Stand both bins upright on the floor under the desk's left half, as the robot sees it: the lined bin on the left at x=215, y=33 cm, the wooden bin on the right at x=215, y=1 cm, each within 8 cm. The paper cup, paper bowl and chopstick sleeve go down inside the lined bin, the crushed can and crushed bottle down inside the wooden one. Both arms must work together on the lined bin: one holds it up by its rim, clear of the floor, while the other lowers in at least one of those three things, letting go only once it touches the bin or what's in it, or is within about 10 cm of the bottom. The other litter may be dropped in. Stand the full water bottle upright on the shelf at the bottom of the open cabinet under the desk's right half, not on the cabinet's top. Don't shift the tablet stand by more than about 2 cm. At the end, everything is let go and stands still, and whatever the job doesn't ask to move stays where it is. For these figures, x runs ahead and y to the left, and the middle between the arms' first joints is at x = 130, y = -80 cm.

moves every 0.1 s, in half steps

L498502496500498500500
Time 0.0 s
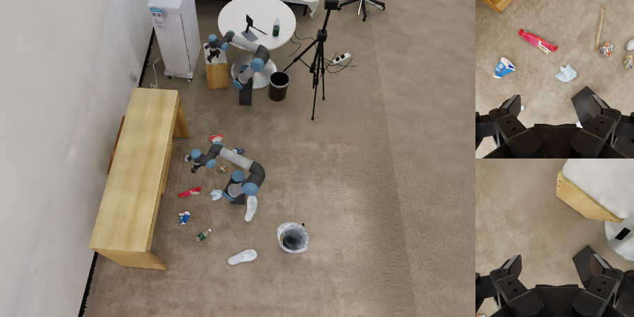C563 R435999849497600503572500570085 L415999549499600502571499570085

L493510480500492500500
L485522457501482498500
L479536430500472497500
L477548409499464494500
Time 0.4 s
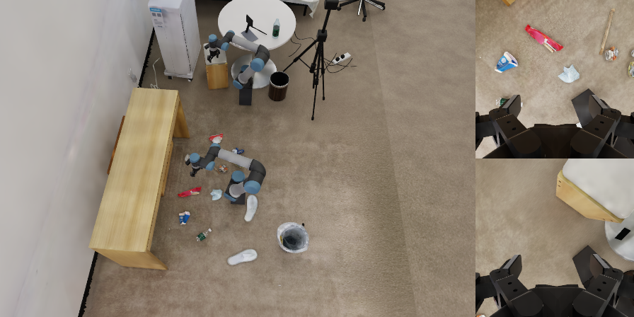C563 R435999849497600503572500570085 L413999543498600503564499577085

L482558385499458494500
L489566366499452494500
L504574346501446496500
L520580334502442494500
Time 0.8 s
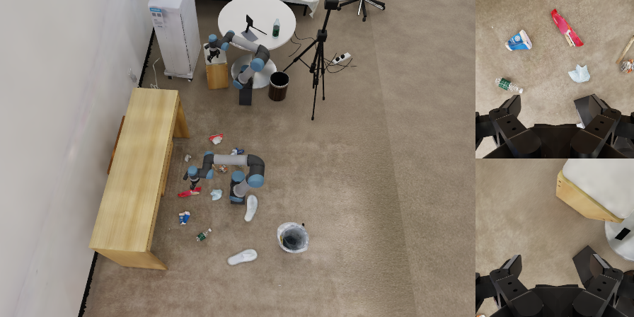C563 R435999849497600503572500570085 L410999520499600502539498592085

L542586325502438494500
L563588326502438494500
L584590328502438494500
L604588338504438495500
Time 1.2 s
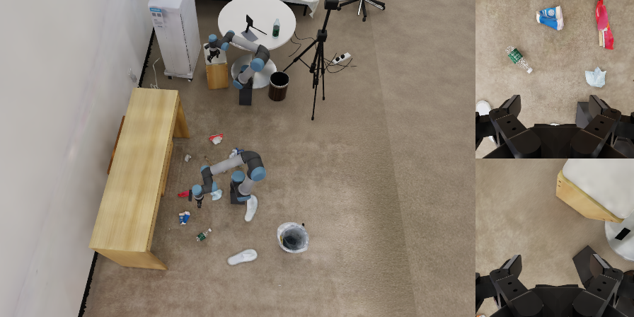C563 R435999849497600503572500570085 L421999484500600504496496600085

L619586352505440494500
L630582370504442495500
L632578391504446495500
L630570414505452496500
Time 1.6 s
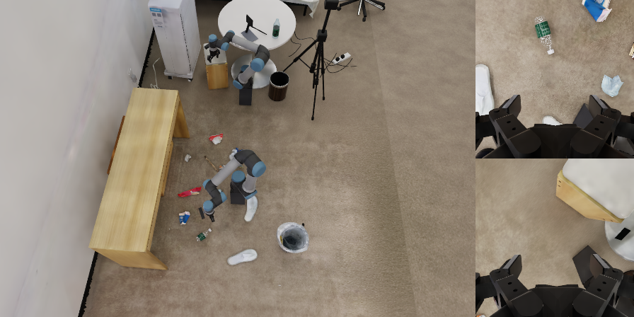C563 R435999849497600503572500570085 L440999462501600505465495593085

L620562434505458496500
L604550453504466498500
L580540469504474498500
L551528485504486498500
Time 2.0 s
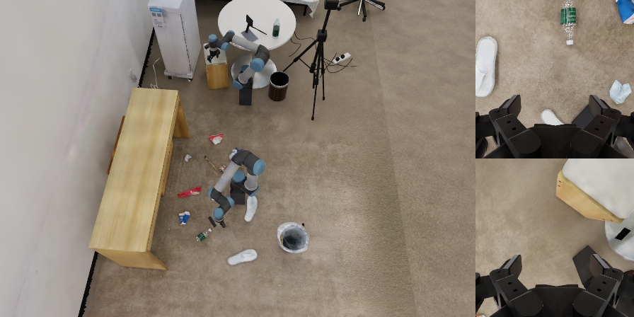C563 R435999849497600503572500570085 L460999451500600507443494582085

L524516498503494500500
L509508504
L506506505
L506506505
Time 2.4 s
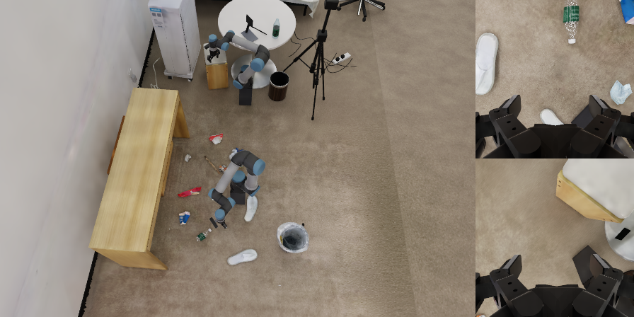C563 R435999849497600503572500570085 L462999450500600508442493581085

L505506504
L502504504
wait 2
L505502494500498500500
L518506476496490502500
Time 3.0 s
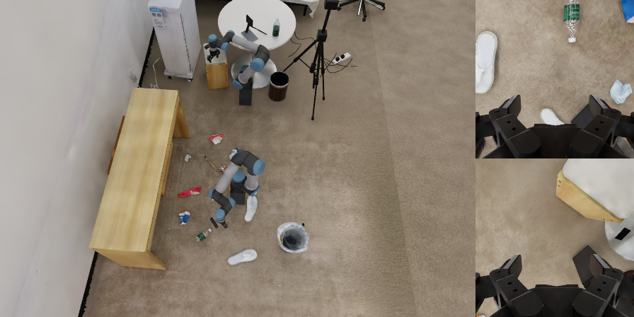C563 R435999849497600503572500570085 L462999451500600508442493581085

L536512447494480505500
L561516421488470509500
L588522401486462512500
L618524386481454513500
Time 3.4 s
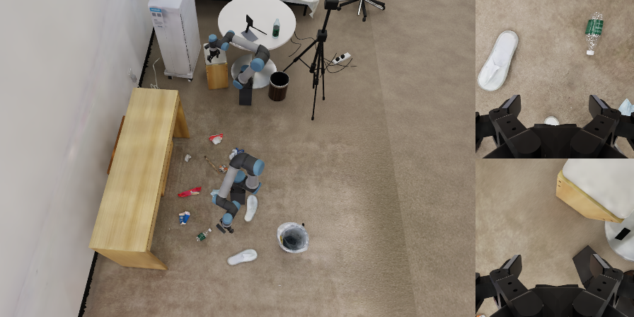C563 R435999849497600503572500570085 L475999436493600500427495568085

L649528381478448513500
L682530383476444512500
L710532396475440511500
L735532417471440509500
